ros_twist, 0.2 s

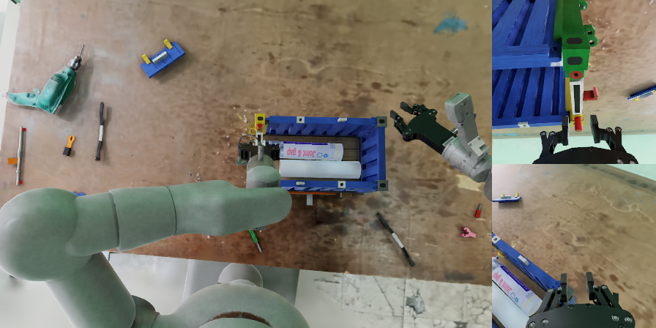R 541 -282 270, 58 64 -50, 73 -68 -3, 25. L 418 27 244, 47 7 -88, -14 99 0, 29. Camera 265 32 1150, 12 2 -99, 16 -99 0

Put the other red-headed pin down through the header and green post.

right_twist: {linear: {x: 0.018, y: -0.145, z: -0.026}, angular: {x: -0.07, y: -0.09, z: -0.39}}
right_gripper: {position: 0.024}
left_twist: {linear: {x: -0.024, y: 0.042, z: 0.048}, angular: {x: -0.33, y: 0.23, z: 0.22}}
left_gripper: {position: 0.030}
